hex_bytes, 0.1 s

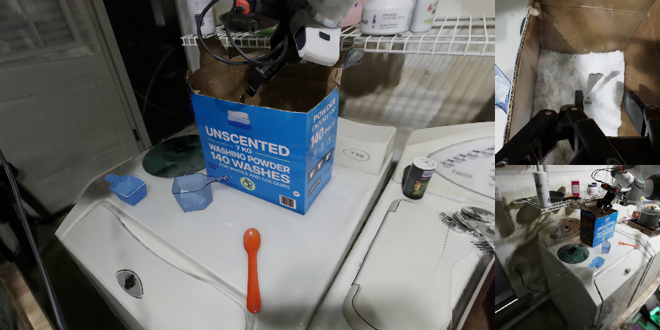R 5 191 576, -50 73 47, 57 -14 81, 41. Camera 439, -5 57 82, 100 9 0

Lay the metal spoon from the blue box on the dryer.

7FC802897800800800818
